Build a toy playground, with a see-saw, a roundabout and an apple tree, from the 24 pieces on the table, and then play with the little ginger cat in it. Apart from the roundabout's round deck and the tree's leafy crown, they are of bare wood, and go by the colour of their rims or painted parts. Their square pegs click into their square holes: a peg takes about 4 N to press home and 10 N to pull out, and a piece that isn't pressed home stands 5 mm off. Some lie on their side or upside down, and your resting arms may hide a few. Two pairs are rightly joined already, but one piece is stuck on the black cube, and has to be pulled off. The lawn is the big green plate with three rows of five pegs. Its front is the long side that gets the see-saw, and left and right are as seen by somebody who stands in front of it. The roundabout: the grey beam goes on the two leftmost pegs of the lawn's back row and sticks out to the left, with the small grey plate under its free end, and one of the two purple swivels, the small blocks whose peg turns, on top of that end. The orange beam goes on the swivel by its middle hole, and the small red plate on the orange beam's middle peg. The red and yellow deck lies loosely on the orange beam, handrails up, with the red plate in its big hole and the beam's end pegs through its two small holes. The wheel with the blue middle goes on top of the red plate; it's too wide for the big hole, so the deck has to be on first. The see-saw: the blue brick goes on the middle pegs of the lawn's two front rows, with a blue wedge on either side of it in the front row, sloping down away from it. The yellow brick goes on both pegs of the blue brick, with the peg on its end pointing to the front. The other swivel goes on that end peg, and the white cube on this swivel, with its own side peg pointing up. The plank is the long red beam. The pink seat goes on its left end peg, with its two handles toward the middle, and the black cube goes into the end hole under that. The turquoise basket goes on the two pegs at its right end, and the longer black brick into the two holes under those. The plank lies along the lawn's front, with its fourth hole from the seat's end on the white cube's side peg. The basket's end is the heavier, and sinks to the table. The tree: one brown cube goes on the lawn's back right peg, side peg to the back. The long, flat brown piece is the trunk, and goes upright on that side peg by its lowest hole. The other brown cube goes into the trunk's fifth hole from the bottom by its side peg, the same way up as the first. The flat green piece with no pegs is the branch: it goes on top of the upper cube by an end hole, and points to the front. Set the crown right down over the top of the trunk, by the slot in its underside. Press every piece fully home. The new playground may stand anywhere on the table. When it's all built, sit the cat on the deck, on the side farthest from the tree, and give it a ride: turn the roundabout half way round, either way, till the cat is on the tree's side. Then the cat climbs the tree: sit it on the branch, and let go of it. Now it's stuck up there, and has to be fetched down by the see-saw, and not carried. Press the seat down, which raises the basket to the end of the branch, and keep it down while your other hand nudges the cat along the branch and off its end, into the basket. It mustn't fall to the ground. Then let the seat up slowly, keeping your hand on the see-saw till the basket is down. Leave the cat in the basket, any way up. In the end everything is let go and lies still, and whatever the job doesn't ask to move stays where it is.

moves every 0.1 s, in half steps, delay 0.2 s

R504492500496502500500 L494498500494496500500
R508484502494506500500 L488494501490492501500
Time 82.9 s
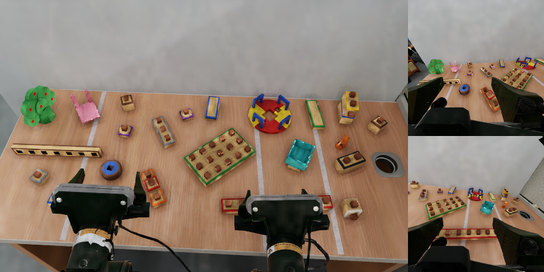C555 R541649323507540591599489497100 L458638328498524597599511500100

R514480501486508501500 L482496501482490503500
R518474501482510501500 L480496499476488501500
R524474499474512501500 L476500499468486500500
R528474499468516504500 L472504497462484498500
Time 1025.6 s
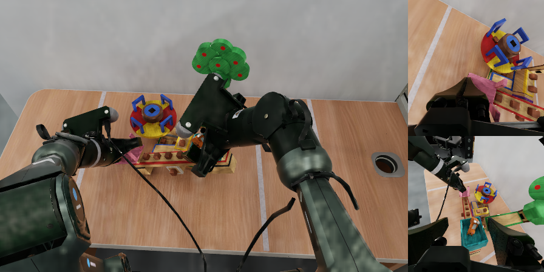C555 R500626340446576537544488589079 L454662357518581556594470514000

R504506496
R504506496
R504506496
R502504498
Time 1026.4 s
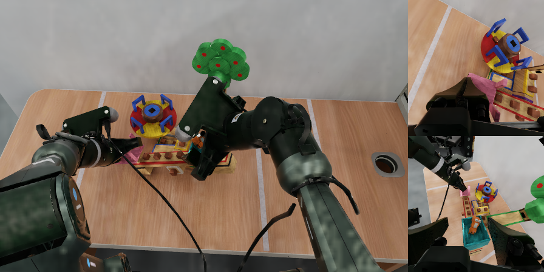C555 R500626340447576538545487588079 L454662357518581556594470514000

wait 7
R512486491 L502494500
R521472485 L504488500
R527462479 L504482500
R529456478 L504478502
R521458483500498498500 L504472506
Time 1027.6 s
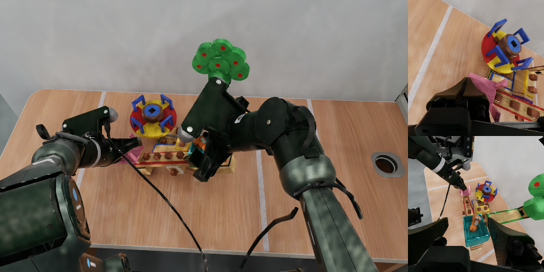C555 R503624338448576538546488588079 L453662356517582555594470516000

R513460487 L508466508
R508460494 L509462510504504502500
R506458496 L509462510504504502500
R504468498 L509464510
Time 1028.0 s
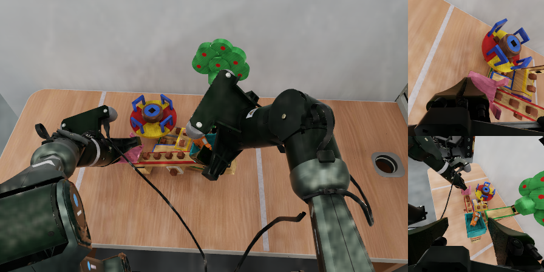C555 R505618336448576538545487589079 L453660356517583554594471516000

R502482500 L506464508
R502492500 L508464508
R502494500 L508464508
R502494500 L508464508
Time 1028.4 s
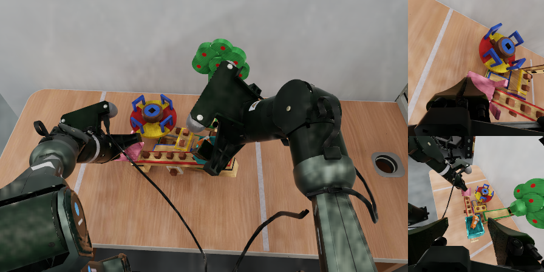C555 R506615336448576538545486588079 L454658356516583554594471516000

R502494500 L508464508
R502496502 L508464508
L510464505
L510464505
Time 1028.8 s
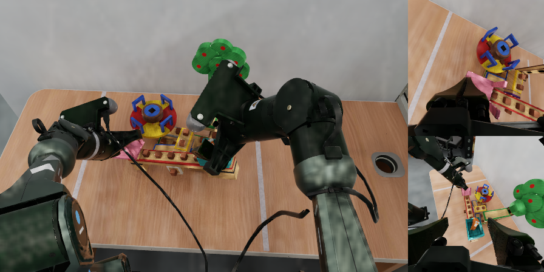C555 R506614336448576538545486589079 L455655356517583553594471515000

L510464505
L510464505
L510464505
L510464505
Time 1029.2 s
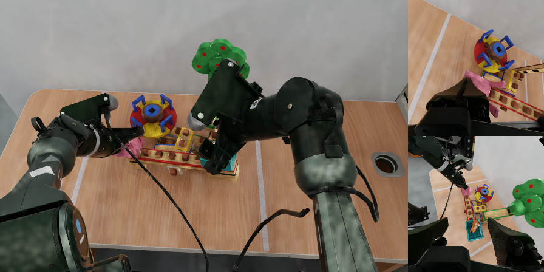C555 R506614336448576538545487588079 L456652356517583553594471515000

L510464503
L510466503
L510466503
L510466503
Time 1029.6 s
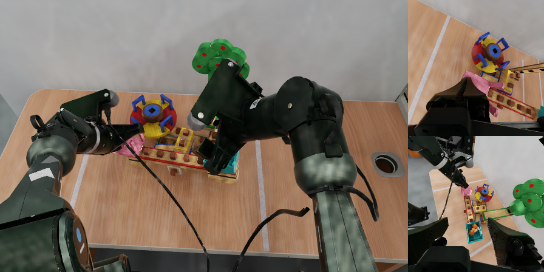C555 R506614336448577538545487589079 L457649356517583553594471515000

L512464503
L512464503
L512466503
L512466503
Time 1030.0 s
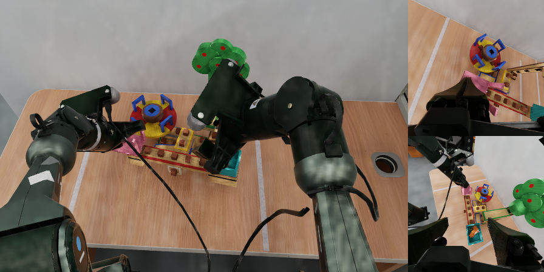C555 R506614336448577538545487589079 L458647356517583553594471515000

L512466501
L512466501
L512466501
L512468501
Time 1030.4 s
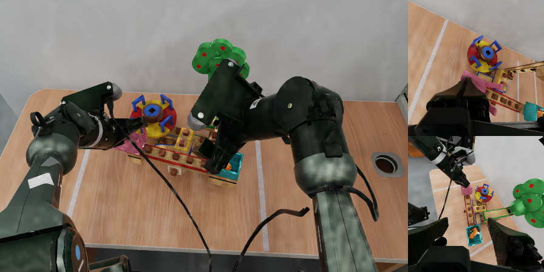C555 R506614336448577538545487589079 L459644355517583553595471515000

L512468501
L510470501
L510472501
L510472501
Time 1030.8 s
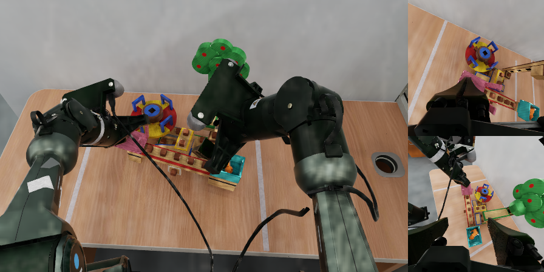C555 R506614336448577538545487589079 L461642355517583553595471515000

L510472501
L510472501
L508472502
L508472500
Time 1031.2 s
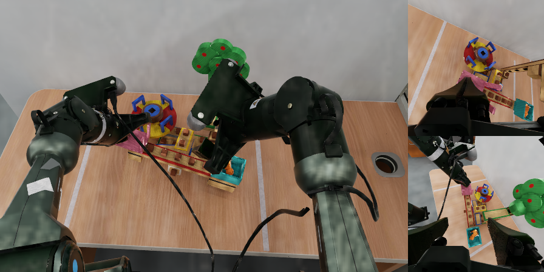C555 R506614336448577538545487589079 L462640355517583553595471515000

L510472499
L510474499
L510474501
L510474501
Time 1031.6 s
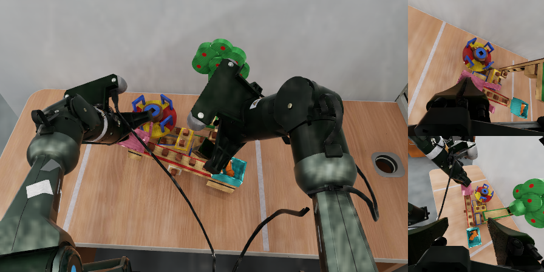C555 R506614336448577538545487589079 L463639355517583553595471515000

L510474499
L510472499
L508474500
L508474500
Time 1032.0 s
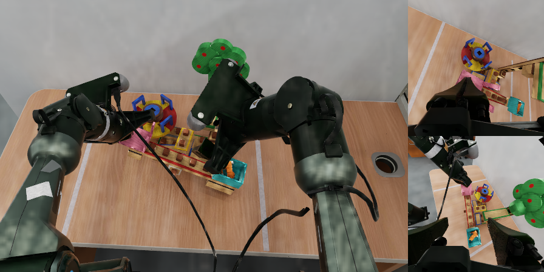C555 R506614336448577538545487589079 L464638354517583553595471515000

L510474499
L508476500
L504478502
L502480502
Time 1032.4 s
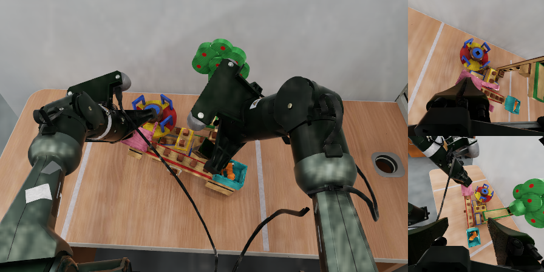C555 R506614336448577538545487589079 L465636354517583553595471515000

L502482502
L502482502
L502482502
L500484502
L500488502
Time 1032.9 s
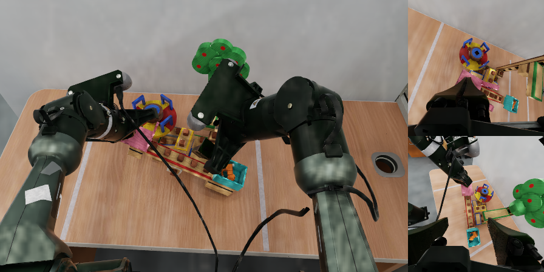C555 R506614336448577538545487589079 L465636354517583553595471515000

L500492502
hold
hold
hold
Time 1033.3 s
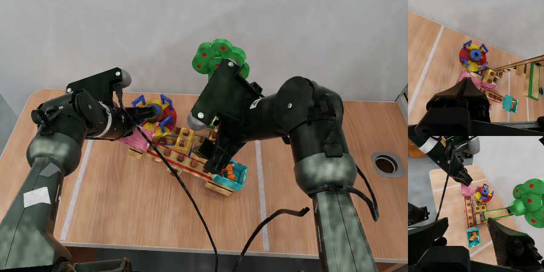C555 R506614336448577538545487589079 L465634354517582554595471514000

hold
R510504497498510500520
R518508495496518498521
R532514490492530498512
R543520488492536496500
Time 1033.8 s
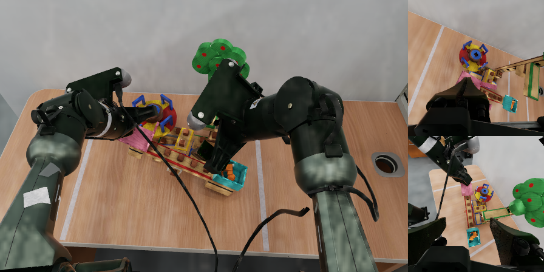C555 R507614336449577538547488587098 L465634354517582554595471514000

R549522485492542496500 L508480498
R553524485492544496500 L516460495
R553522483494546498500 L516448493502500500540
R555522483494548498500 L509448489502500500540
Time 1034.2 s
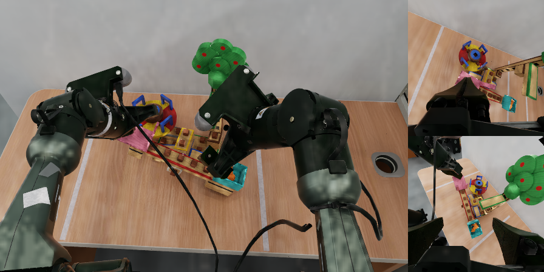C555 R513617334459580544564491576099 L466631354517582555595471514000

R555520483496548498500 L497456484502498502540
R555518485498548498500 L487460479502496504540
R555516485500548500500 L474468467504494508540
R555516485502548500500 L462474458507492510540
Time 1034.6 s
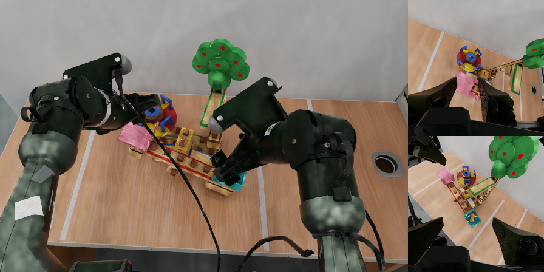C555 R522620331472582549581493558099 L467623352516581556595472513060

R553514483504546500500 L449484447509490514523
R553512483504544500500 L441496437509488518509
R539510488504532500500 L453506450505492516500
R536508490504530500500 L455516448503490518500
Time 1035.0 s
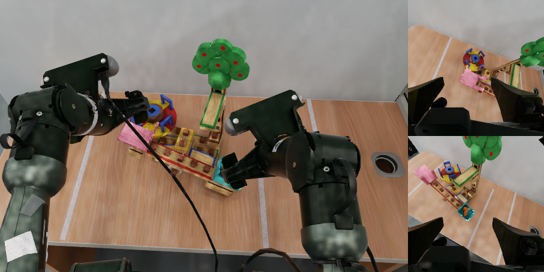C555 R530622328485582555593494535099 L461618344508578562596476517099

R536508490506530500500 L453522442505488518500
R538508490506530500500 L453524440505488520500
R539508488508532502500 L453528434505488522500
R541506486510534501500 L456532432505488524500
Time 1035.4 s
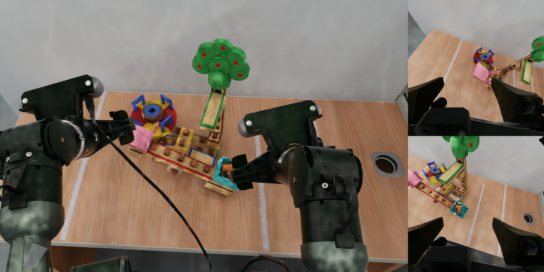C555 R535623326494581558598494519099 L454619335497575566596485522099

R535506488508530500500 L465530442503490520500
R539506486510534499500 L475526451501490518500
R545506484512538501500 L482522457501490514500
R547504482514538501500 L487516473500492508500
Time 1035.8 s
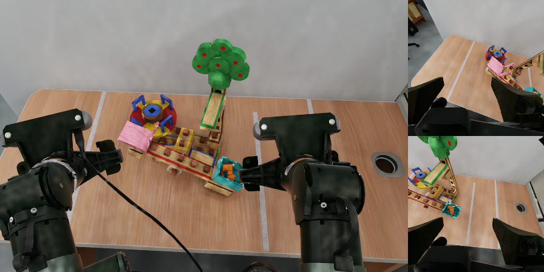C555 R541623324504579561600494501099 L448622325483571568596496528099

R543504484514536501500 L491514484498496504500
R535502486512528501500 L496510494
R529502488512524501500 L500510500
R526502491510520499500 L502508502
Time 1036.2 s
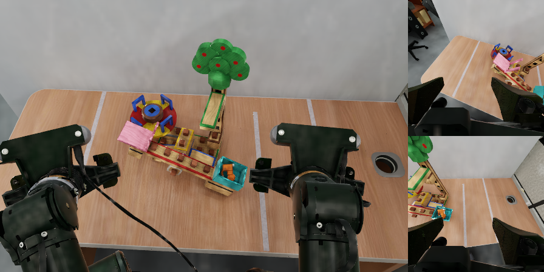C555 R547624321515576563598497480099 L446623321477570568595501531099

R522502493510518499500 L502508502
R522502493510518499500 L500506500
R520500493510514499500 L500504500
R518500493510514499500
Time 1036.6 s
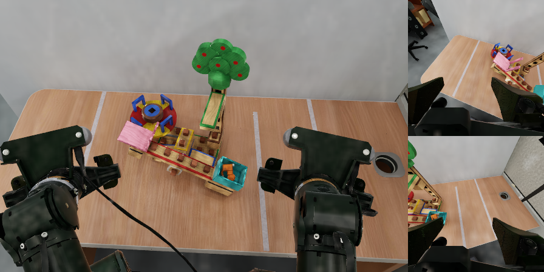C555 R551624319521574564595499469099 L446624321478570568595500531099

R514500495508510498500
R506502498506506500500
R506502500
hold
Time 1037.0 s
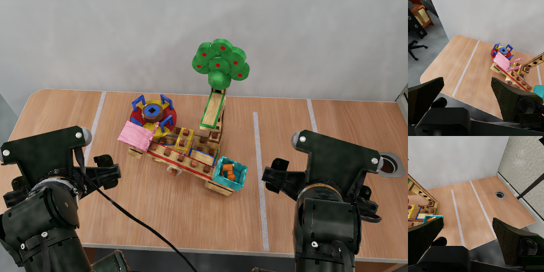C555 R553624318525572565593501463099 L446624321478570568595500531099

hold
hold
hold
hold
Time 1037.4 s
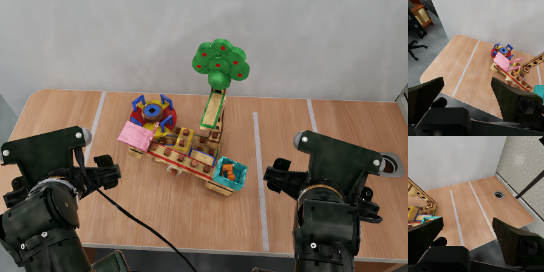C555 R553624318526571565593501462099 L446624321478570568595500531099

hold
hold
hold
hold
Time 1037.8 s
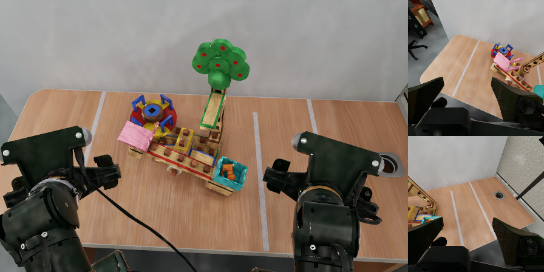C555 R553624318526570566593501463099 L446624321478570568595500531099

hold
hold
hold
hold
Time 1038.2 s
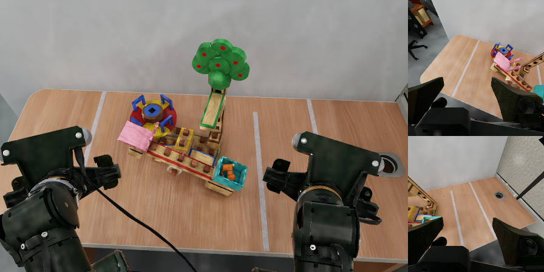C555 R553624318526570566593501463099 L446624321478570568595500531099

hold
hold
hold
hold
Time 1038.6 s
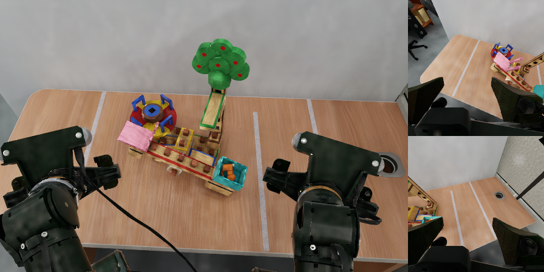C555 R553624318526570566593501463099 L446624321478570568595500531099

hold
hold
hold
hold
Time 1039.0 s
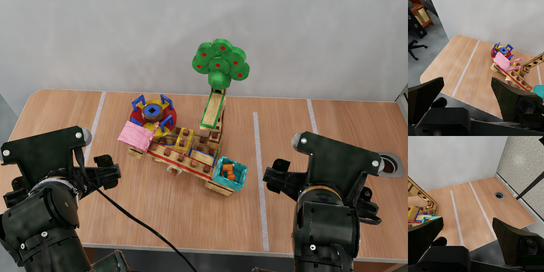C555 R553624318526570566593501463099 L446624321478570568595500531099

done
